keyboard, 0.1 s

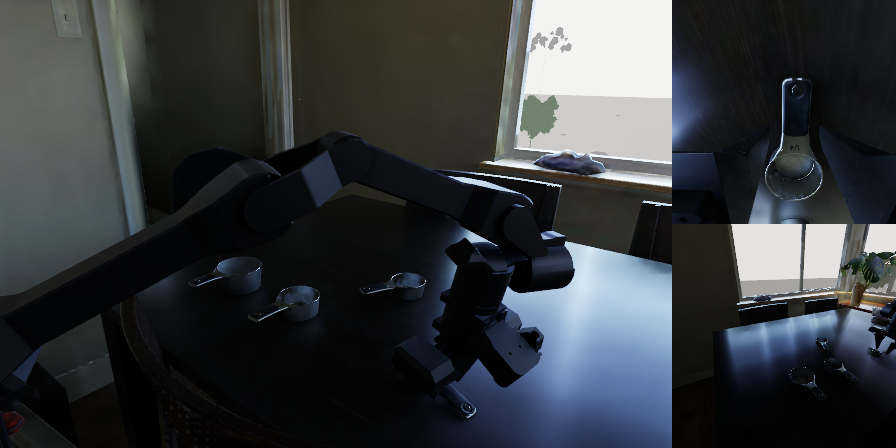R 142 378 485, -12 98 17, -77 2 -64, 46. Camera 405, 0 32 95, 100 0 0

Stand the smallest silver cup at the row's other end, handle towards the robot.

> a1 f3 s1
